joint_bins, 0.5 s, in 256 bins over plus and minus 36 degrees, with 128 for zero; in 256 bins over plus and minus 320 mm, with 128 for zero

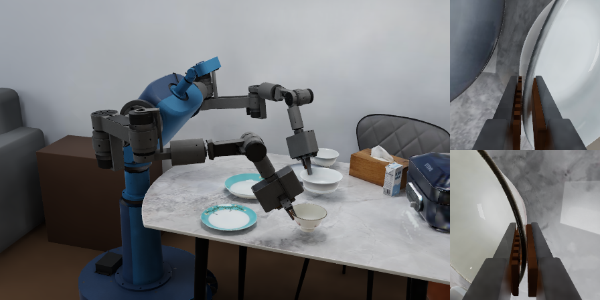R joints 43 58 -61 92 63 90, 715 -265 69, 43 24 -87, -76 -43 -49, 4. L joints -46 83 -47 86 -67 90, 691 108 67, 35 -30 -88, 68 -57 47, 5. Base. Head 0 67. Camera 998 -1646 796, -33 88 -34, 94 35 0

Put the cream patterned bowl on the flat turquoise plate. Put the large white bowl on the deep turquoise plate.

137 129 131 133 135 126 0 120 130 131 122 122 130 0 128 128 128 128 128
